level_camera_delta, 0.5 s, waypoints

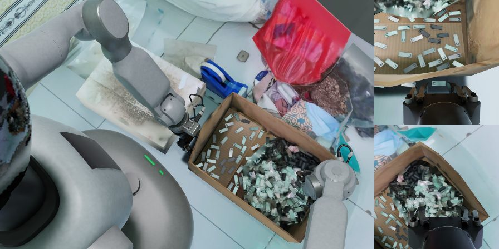R 353 1153 114, 7 100 2, 27 0 -96, 69. L 32 1349 294, 29 94 -18, -54 0 -84, 43. Camera 1355, 0 96 27, 100 0 0

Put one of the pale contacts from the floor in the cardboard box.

R500500500500500500501 L495505497500501500478
